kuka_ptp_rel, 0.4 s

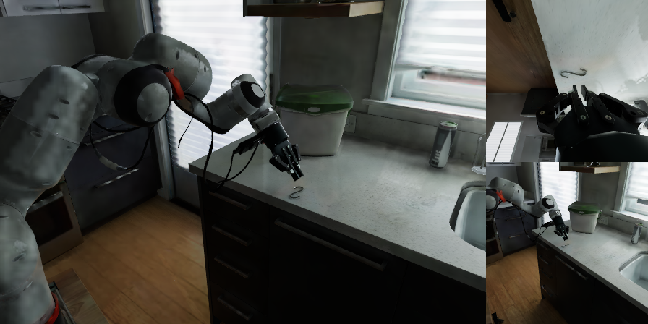R joints 2 41 9 -78 -49 109 111, 740 -47 58, 8 -63 -77, 99 13 0, 18. Camera 25 -597 544, 60 67 -44, 74 -68 -2

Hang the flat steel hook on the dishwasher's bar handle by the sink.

PTP_REL {A1 0.13, A2 0.22, A3 -0.14, A4 0.28, A5 0.09, A6 0.00, A7 -0.08}
GRIP(17.6)
